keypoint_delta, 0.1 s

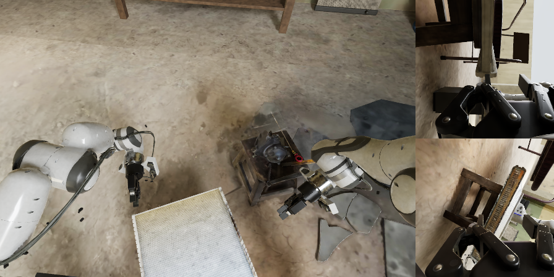R 286 918 292, -75 46 -48, -18 -84 -52, 70. L -299 930 345, 18 2 -98, 3 -100 -2, 54. Camera 978, 0 81 58, 100 0 0

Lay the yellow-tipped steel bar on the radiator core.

R529465574549537519549576486 L496499498499497502501488499
